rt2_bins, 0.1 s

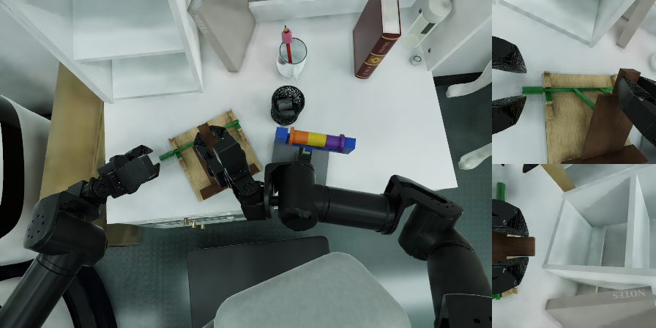R 466 113 153, 78 37 -50, 40 -91 -5, 28. L 426 262 102, 45 -36 -81, -88 -34 -34, 30. Camera 201 41 1003, 20 -2 -98, -10 -99 0

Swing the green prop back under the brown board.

0 128 128 128 128 128 128 182 128 128 128 128 128 128 172
